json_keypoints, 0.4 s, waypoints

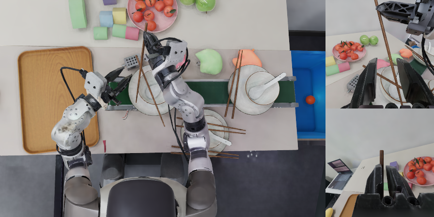R 430 -6 298, 89 44 -11, 33 -80 -51, 5. L 339 51 255, 72 -68 -16, -64 -73 23, 27. Camera 162 1 934, 12 -8 -99, 0 -100 8
{"right": {"points": [323.1, -58.8, 311.3, 426.0, 3.9, 304.2, 434.2, -16.0, 291.5]}, "left": {"points": [252.9, 132.4, 273.3, 323.6, 33.5, 260.0, 353.9, 67.9, 249.1]}}

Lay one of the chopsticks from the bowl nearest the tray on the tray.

{"right": {"points": [313.2, -58.2, 321.6, 418.8, -2.0, 335.5, 426.3, -17.0, 324.6]}, "left": {"points": [247.2, 124.7, 276.1, 319.0, 26.7, 263.7, 347.9, 59.9, 252.0]}}
